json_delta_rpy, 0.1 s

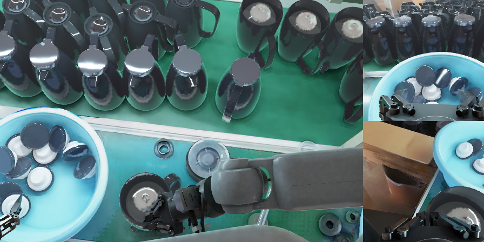R 193 36 183, -10 63 -77, 98 17 2, 10. L 304 350 231, 80 -18 -57, -25 -97 -4, 89. Camera 109 -38 1087, 34 -5 -94, -14 -99 0

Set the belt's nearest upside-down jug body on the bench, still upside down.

{"right": {"position": {"x": -0.6, "y": 0.2, "z": -2.7}, "grip": 0.00}}
